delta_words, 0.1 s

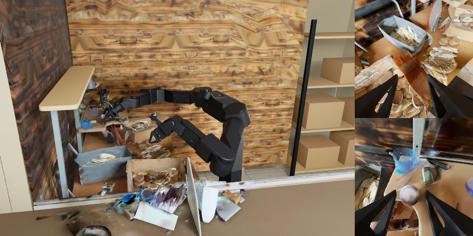R -458 671 1818, -77 57 -29, -36 -1 93, 61. L -122 668 1503, -62 71 34, 49 1 87, 63. Base. Camera 864, 0 34 94, 100 0 0

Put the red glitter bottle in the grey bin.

R left 1 down 1 open 1 L open 1 B500500500
